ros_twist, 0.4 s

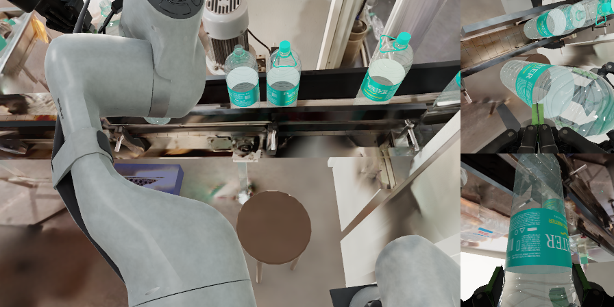R 532 171 431, 56 41 -72, -64 77 -6, 86. L 563 238 466, -4 -54 -84, -40 -76 51, 0. Camera 23 -13 860, 50 2 -87, -10 -99 -8

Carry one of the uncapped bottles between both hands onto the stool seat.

right_twist: {linear: {x: -0.116, y: -0.048, z: -0.121}, angular: {x: -0.01, y: 0.03, z: 0.14}}
right_gripper: {position: 0.048}
left_twist: {linear: {x: -0.124, y: -0.047, z: -0.121}, angular: {x: 0.01, y: 0.02, z: 0.15}}
left_gripper: {position: 0.000}
